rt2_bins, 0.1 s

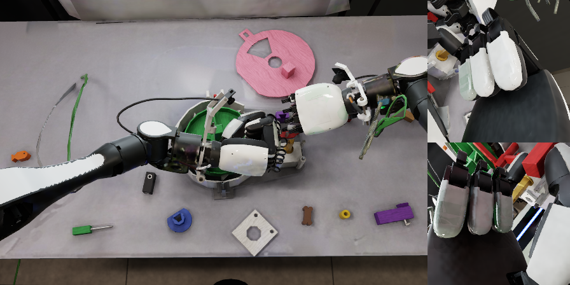R 470 -175 61, -18 11 -98, 8 -99 -13, 17, tips 33 90 71, 37 50 76, 25 72 2, 41 69 -11, 56 66 -23. L 446 -86 137, 57 -44 -70, -53 -84 9, 14, tips 29 -93 71, 31 -57 77, 11 -76 7, 25 -76 -5, 41 -76 -18. Camera 149 -4 856, 33 4 -94, 1 -100 -3

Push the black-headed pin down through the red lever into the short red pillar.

0 128 128 128 128 128 128 255 128 128 128 128 128 128 128 128 128 128 128 128 128 128 128 128 128 127 128 128 128 255 128 128 128 128 128 128 128 128 128 128 128 128 128 128 128
